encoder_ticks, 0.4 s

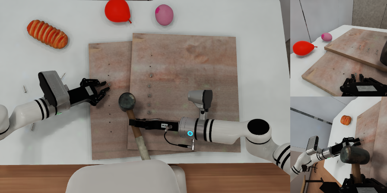R joints 14 92 37 75 -40 36 -47, 243 -9 104, 15 88 -44, 19 -46 -87, 24. L joints -14 -109 108 45 64 49 -68, 367 90 37, 42 -75 -51, -87 -49 1, 17. Camera 144 -11 881, 22 -3 -98, -2 -100 3
2206,3097,2471,2897,1592,2463,1511,24,1892,805,3273,2558,2779,2602,1277,17

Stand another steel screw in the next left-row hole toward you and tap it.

2206,3097,2471,2897,1592,2463,1511,0,1938,881,3311,2712,2845,2564,1258,17
